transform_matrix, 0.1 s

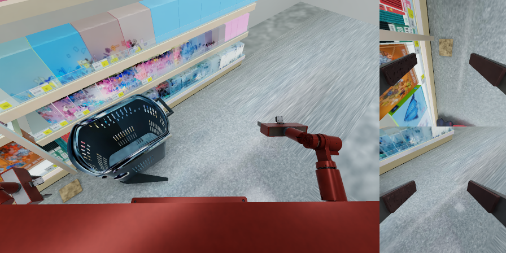R 599 -413 428, 73 -2 -69, 0 -100 2, 94. L 322 695 313, 26 21 -94, -73 -60 -33, 94. Base. Camera 114 -1 1119, 56 0 -83, -1 -100 0
right matrix: 0.686 -0.003 0.728 0.599 0.013 -1.000 -0.016 -0.413 0.728 0.021 -0.685 0.428; gripper: 0.094
left matrix: 0.634 -0.727 0.262 0.322 -0.773 -0.600 0.207 0.695 0.007 -0.334 -0.943 0.313; gripper: 0.094
base: 0.000 0.000 0.000

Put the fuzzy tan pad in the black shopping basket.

right matrix: 0.685 -0.003 0.728 0.599 0.013 -1.000 -0.016 -0.413 0.728 0.021 -0.685 0.414
left matrix: 0.634 -0.728 0.263 0.323 -0.774 -0.599 0.207 0.695 0.007 -0.334 -0.942 0.299
